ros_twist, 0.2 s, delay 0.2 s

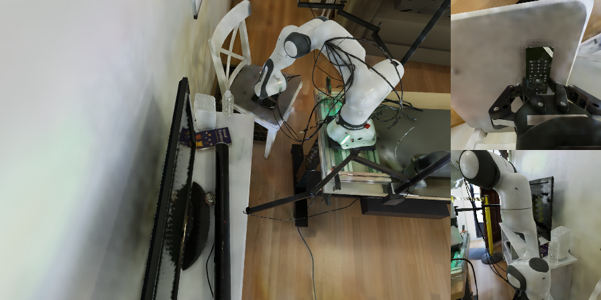R 333 -392 -128, 1 -2 -100, 51 86 -1, 61. Camera 500 713 1309, 3 -45 -89, -100 -7 0

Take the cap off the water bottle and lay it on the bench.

twist: {linear: {x: 0.000, y: 0.000, z: 0.000}, angular: {x: 0.00, y: 0.00, z: -0.01}}
gripper: {position: 0.074}
